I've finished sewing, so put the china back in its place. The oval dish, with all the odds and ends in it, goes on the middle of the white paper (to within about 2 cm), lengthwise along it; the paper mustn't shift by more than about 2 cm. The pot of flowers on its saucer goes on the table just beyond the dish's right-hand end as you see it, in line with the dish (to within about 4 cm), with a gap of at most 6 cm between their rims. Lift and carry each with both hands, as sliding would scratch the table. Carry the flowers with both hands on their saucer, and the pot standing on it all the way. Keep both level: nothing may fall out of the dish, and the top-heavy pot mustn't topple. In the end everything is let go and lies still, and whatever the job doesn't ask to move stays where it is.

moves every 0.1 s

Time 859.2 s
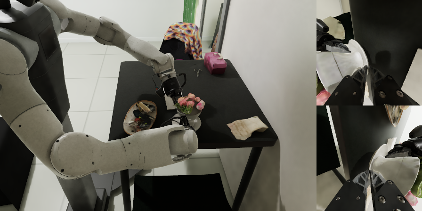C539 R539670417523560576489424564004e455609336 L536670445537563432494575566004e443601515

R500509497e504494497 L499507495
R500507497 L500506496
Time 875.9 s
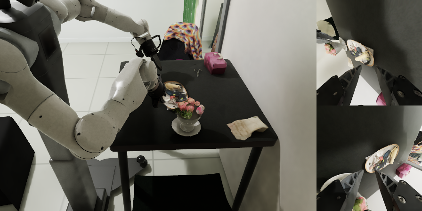C539 R515656453536583543509451587034e461610353 L511657522548567443495567574035e412580538

hold
hold
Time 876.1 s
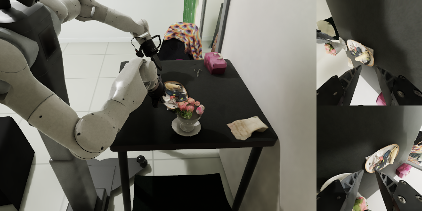C539 R515656453536583543509451587034e461610353 L511657522548567443495567574035e412580538

done
